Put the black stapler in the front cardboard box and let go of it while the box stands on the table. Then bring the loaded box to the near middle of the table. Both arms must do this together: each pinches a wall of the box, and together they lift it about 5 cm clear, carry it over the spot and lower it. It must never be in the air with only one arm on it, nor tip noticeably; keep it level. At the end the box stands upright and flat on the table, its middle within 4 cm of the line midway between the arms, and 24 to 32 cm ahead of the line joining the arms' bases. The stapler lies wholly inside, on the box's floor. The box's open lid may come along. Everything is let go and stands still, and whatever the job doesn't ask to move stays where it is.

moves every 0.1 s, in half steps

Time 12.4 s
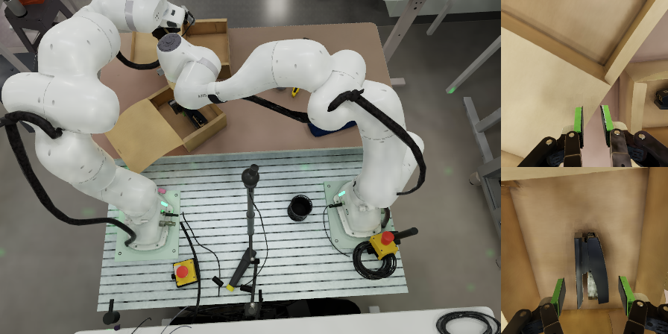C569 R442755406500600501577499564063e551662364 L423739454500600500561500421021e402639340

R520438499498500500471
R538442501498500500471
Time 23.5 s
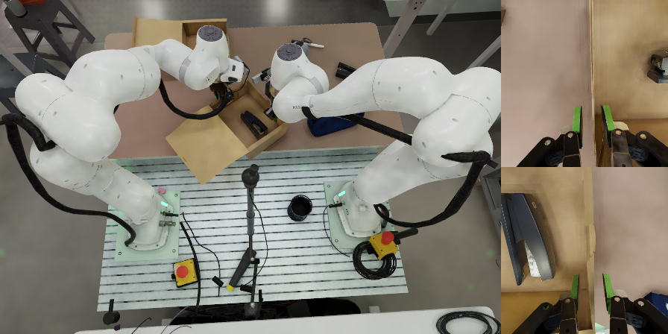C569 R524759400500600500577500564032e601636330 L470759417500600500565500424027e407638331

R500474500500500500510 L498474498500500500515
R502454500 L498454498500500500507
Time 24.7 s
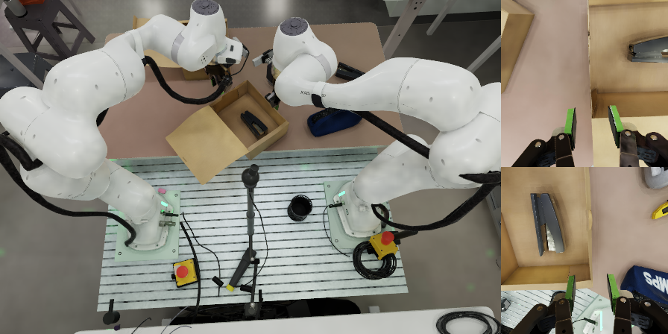C569 R524737400500600500577500564038e609637322 L470736416500600500565500424038e402637323

hold
hold
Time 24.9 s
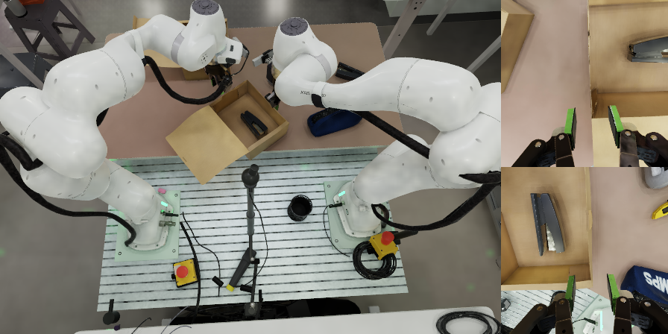C569 R524737400500600500577500564038e609637322 L470736416500600500565500424038e402637323

hold
hold
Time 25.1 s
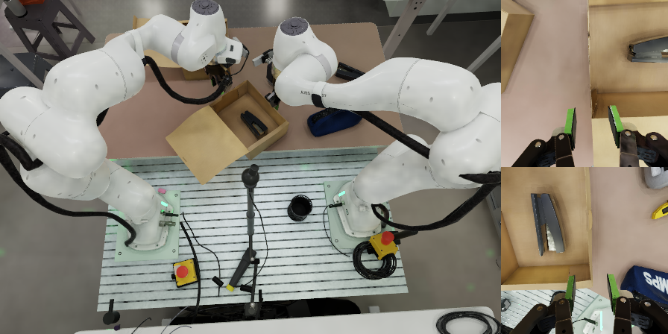C569 R524736400500600500577500564038e609637322 L470736416500600500565500424038e402637323

hold
hold
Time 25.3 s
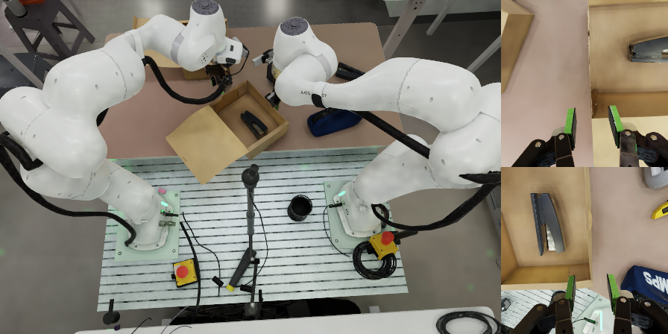C569 R524736400500600500577500564038e609637322 L470736416500600500565500424038e402637323

hold
hold
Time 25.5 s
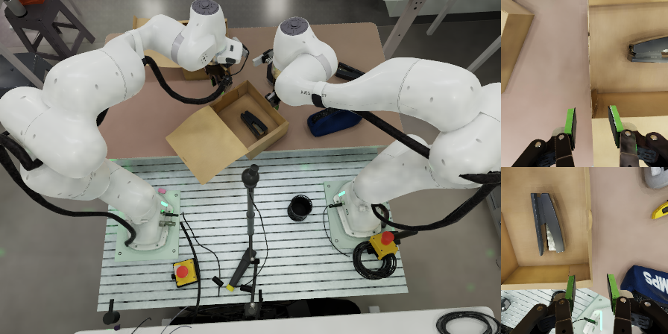C569 R524736400500600500577500564038e609637321 L470736416500600500565500424038e402637323

hold
hold
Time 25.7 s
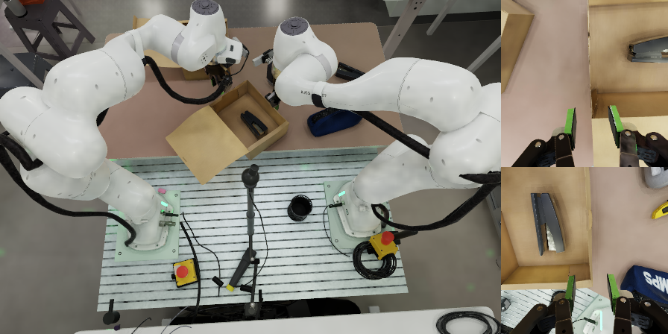C569 R524736400500600500577500564038e609637321 L470736416500600500565500424038e402637323

done
